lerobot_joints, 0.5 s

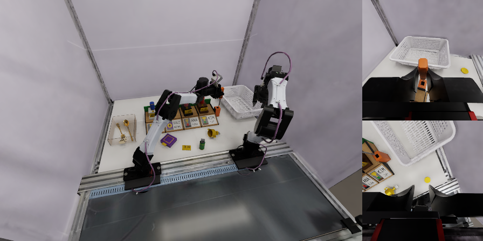R joints -34 56 67 -67 -3 -5, 179 -416 228, 50 -26 -82, -46 -89 0, 44. L joints -51 136 111 23 25 1, 379 -271 210, 25 -97 -4, -97 -25 -1, 20. Camera -432 176 756, 72 -14 -68, -19 -98 0
{"right_j1.pos": -33.5, "right_j2.pos": 56.3, "right_j3.pos": 67.4, "right_j4.pos": -66.8, "right_j5.pos": -3.3, "right_j6.pos": -4.7, "right_grip.pos": 49, "left_j1.pos": -51.1, "left_j2.pos": 136.2, "left_j3.pos": 111.2, "left_j4.pos": 23.2, "left_j5.pos": 25.0, "left_j6.pos": 1.3, "left_grip.pos": 22}

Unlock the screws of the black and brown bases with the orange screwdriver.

{"right_j1.pos": -33.5, "right_j2.pos": 56.3, "right_j3.pos": 67.4, "right_j4.pos": -66.8, "right_j5.pos": -3.3, "right_j6.pos": -4.7, "right_grip.pos": 50, "left_j1.pos": -51.1, "left_j2.pos": 136.0, "left_j3.pos": 110.6, "left_j4.pos": 22.7, "left_j5.pos": 24.8, "left_j6.pos": 1.8, "left_grip.pos": 0}
